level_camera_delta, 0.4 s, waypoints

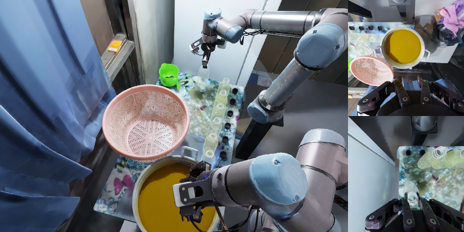R 174 860 912, 0 100 0, -29 0 -96, 27. L 19 593 146, -49 86 14, -27 0 -96, 52. Camera 1036, 0 84 55, 100 0 0

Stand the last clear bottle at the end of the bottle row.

R583462499503499497473 L500500500500500500499
